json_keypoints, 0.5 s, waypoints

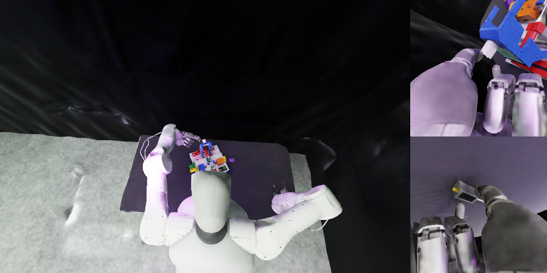R 322 -468 25, 24 11 -96, -37 93 1, 30, tips -40 -75 200, -36 -112 198, -18 -75 99, 1 -78 91, 19 -87 80. L 601 100 182, -18 -96 -21, 28 15 -95, 28, tips -44 77 197, -42 113 197, -17 75 101, 3 76 93, 21 82 84. Camera -86 36 1324, 53 2 -85, 8 -100 2
{"right": {"points": [293.5, -480.4, 140.4, 331.8, -491.1, 24.4, 313.0, -444.5, 24.8], "thumb": [-39.9, -74.9, 199.6], "index": [-36.0, -111.5, 197.5], "middle": [-17.6, -74.7, 98.9], "ring": [1.1, -78.3, 90.5], "little": [19.3, -86.8, 80.1]}, "left": {"points": [622.5, 215.2, 207.0, 607.9, 103.4, 159.3, 594.4, 96.0, 205.3], "thumb": [-44.1, 76.9, 197.1], "index": [-41.7, 113.2, 197.1], "middle": [-16.6, 74.8, 100.8], "ring": [2.8, 75.5, 92.7], "little": [20.6, 82.5, 84.1]}}

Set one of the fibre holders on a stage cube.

{"right": {"points": [295.0, -479.4, 128.6, 329.4, -481.2, 12.7, 318.0, -453.0, 12.9], "thumb": [-36.5, -82.6, 196.1], "index": [-33.6, -104.8, 194.8]}, "left": {"points": [622.5, 215.0, 206.5, 608.3, 103.1, 158.2, 594.2, 95.6, 206.8], "thumb": [-43.9, 77.3, 196.9], "index": [-41.6, 112.9, 196.9]}}
